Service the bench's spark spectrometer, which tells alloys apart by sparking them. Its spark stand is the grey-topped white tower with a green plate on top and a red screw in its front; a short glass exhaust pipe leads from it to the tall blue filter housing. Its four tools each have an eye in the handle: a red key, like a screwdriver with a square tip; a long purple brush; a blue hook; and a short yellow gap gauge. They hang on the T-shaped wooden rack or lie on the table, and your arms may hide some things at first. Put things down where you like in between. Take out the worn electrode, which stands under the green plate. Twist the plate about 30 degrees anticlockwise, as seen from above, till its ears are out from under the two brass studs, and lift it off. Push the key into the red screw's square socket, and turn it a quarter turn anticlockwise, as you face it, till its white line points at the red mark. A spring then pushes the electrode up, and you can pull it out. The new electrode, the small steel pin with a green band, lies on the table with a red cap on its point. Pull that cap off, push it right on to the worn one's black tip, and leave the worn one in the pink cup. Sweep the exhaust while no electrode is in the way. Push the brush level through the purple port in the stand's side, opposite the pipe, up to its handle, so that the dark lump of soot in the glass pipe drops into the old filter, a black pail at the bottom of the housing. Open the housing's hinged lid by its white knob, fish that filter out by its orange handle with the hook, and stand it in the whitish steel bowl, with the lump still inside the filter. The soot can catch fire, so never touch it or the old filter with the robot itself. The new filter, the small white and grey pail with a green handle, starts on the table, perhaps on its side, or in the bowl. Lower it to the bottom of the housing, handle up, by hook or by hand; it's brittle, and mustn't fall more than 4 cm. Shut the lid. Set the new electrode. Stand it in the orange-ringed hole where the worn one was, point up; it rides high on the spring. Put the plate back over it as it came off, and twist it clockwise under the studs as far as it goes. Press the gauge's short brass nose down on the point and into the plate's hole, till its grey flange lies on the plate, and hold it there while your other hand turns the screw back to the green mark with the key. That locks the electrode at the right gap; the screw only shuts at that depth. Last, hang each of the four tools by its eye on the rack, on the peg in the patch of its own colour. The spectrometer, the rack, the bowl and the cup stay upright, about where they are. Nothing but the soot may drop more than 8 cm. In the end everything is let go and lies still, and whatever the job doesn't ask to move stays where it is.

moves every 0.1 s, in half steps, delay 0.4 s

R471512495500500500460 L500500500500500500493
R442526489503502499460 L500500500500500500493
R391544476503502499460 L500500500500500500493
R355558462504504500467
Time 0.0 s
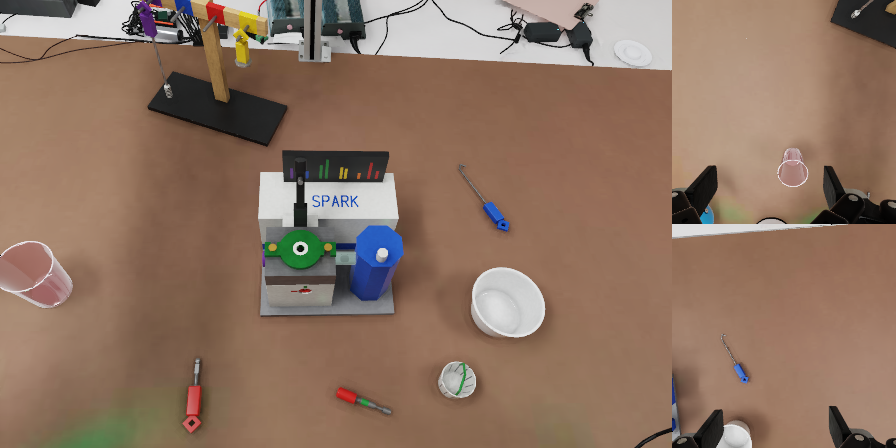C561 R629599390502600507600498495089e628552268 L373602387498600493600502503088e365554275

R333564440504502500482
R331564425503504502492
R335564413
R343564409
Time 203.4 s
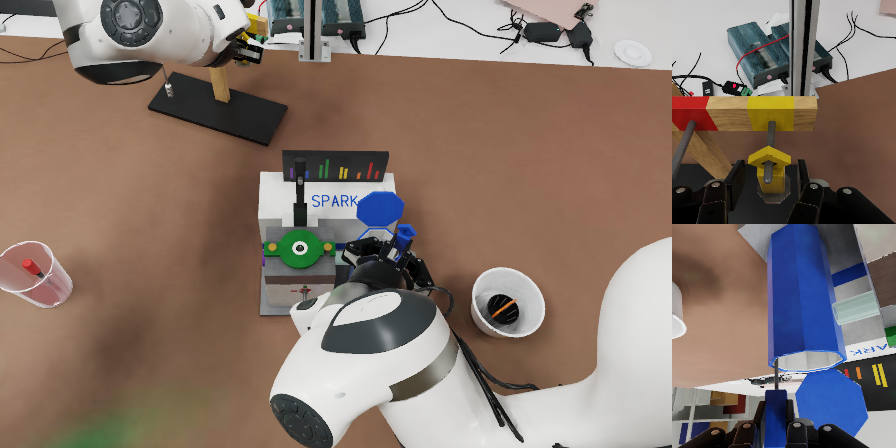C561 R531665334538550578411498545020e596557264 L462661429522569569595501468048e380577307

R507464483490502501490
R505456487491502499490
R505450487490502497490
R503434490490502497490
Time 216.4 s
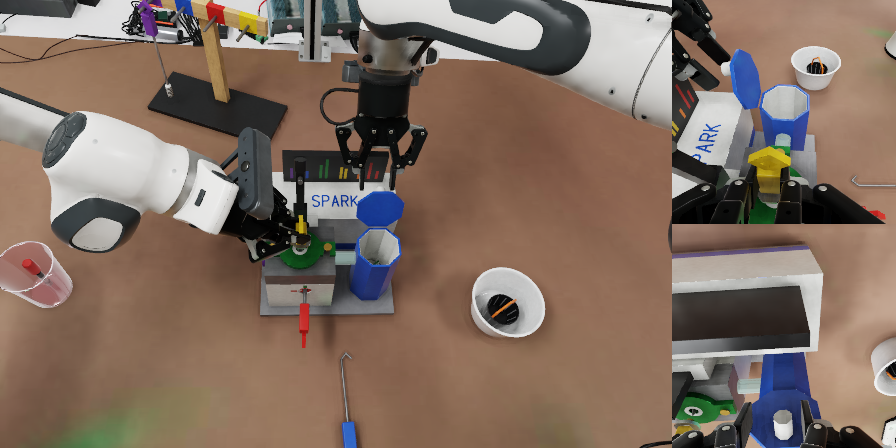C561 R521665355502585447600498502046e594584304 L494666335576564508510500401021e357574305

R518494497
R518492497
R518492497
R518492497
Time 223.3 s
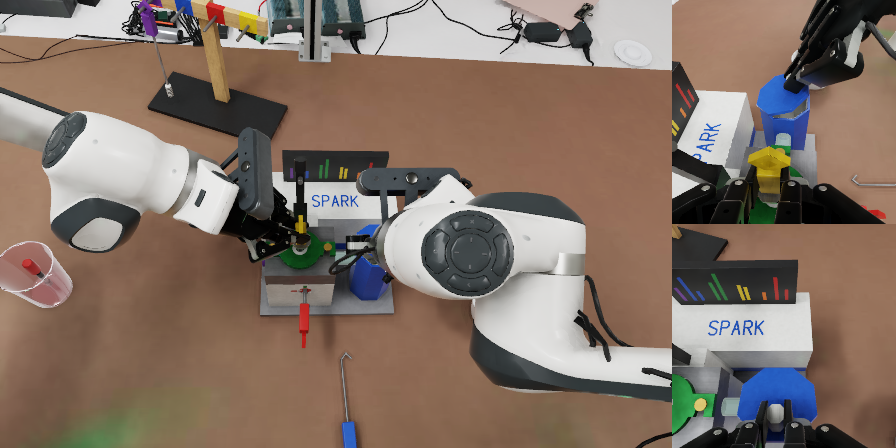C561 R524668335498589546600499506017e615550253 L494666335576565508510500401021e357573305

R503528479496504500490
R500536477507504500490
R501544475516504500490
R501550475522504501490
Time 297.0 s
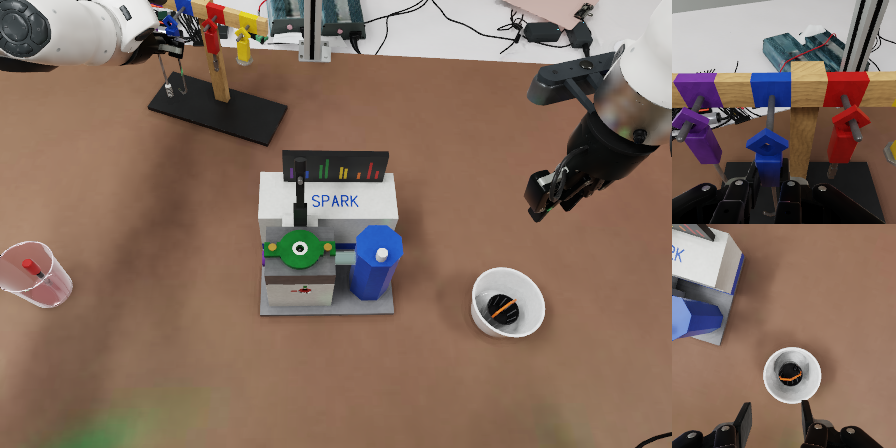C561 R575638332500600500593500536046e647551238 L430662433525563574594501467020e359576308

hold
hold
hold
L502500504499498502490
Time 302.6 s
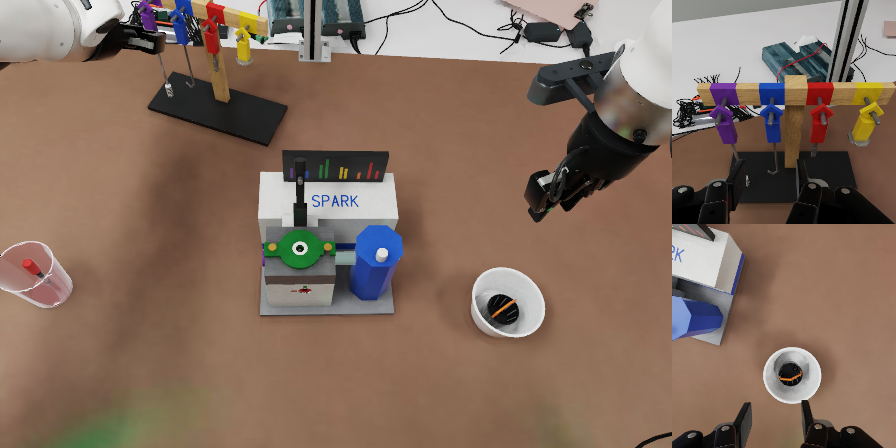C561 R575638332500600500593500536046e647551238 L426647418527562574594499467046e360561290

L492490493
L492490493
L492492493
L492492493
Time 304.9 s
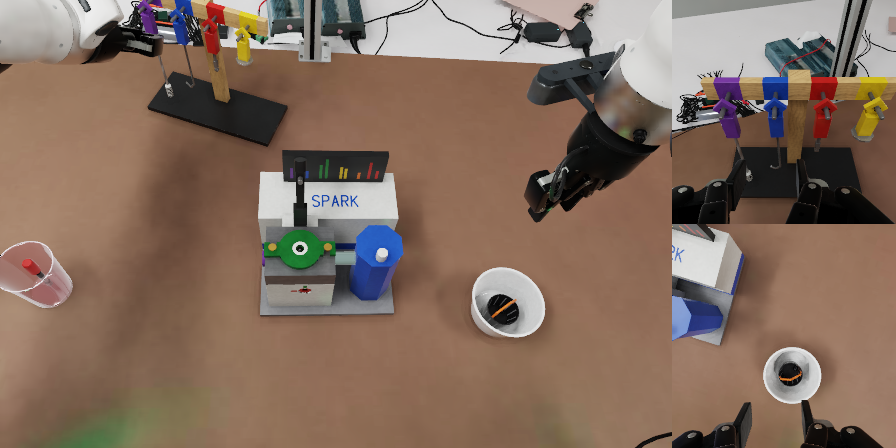C561 R575638332500600500593500536046e647551238 L425647417525563573595500467046e360561289

L497496498
L499496497
L499496497
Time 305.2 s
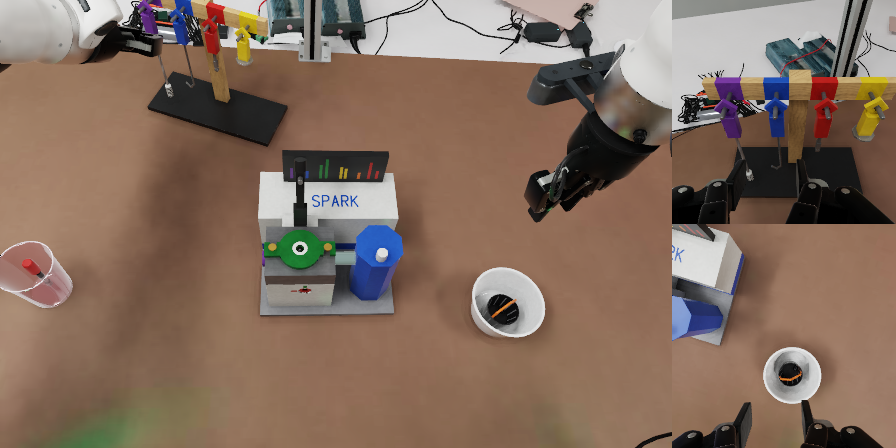C561 R575638332500600500593500536046e647551238 L425647417525563573595500468046e360561289

done
